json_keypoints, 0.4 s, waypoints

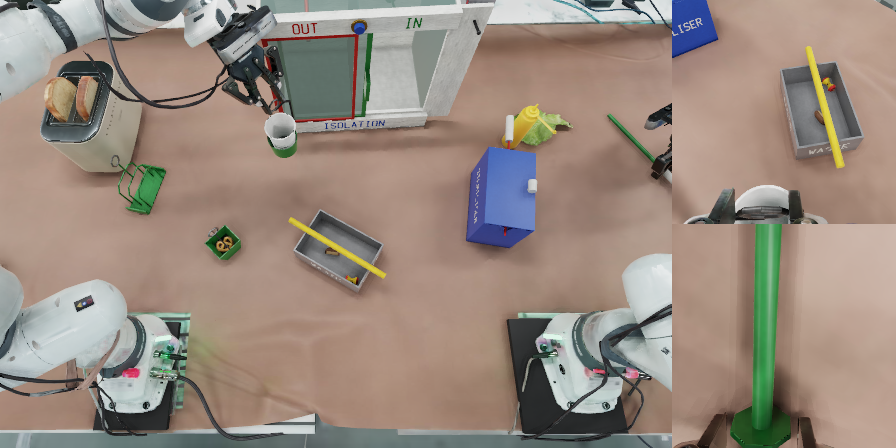R 458 -874 15, -25 -15 -96, 50 -87 0, 43. L 460 172 343, -37 -44 -82, -76 65 0, 32. Camera -50 34 1037, 33 1 -94, -1 -100 -1
{"right": {"points": [488.1, -856.2, 130.1, 442.1, -846.4, 15.3, 473.7, -901.3, 15.4]}, "left": {"points": [504.4, 223.9, 441.0, 440.0, 188.4, 342.8, 479.5, 155.0, 342.6]}}

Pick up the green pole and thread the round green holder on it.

{"right": {"points": [456.6, -873.7, 149.8, 437.3, -847.7, 30.0, 468.4, -902.9, 29.8]}, "left": {"points": [504.5, 223.9, 441.1, 452.1, 178.1, 342.7, 467.4, 165.2, 342.6]}}
